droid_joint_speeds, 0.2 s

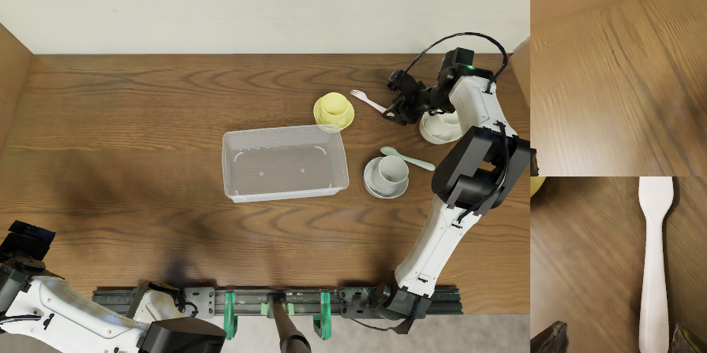R joints -17 138 118 -56 -27 -68, 519 -335 63, 32 38 -87, 79 -61 2, 52. L joints 69 55 45 -35 0 1, 100 523 201, 23 66 -71, 94 -34 -1, 92. Camera 63 32 788, 32 0 -95, 0 -100 0

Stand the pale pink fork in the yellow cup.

[-0.01, 0.01, 0.00, 0.00, -0.02, -0.01, 0.44, 0.00, 0.00, 0.00, 0.00, 0.00, 0.00, 0.00]
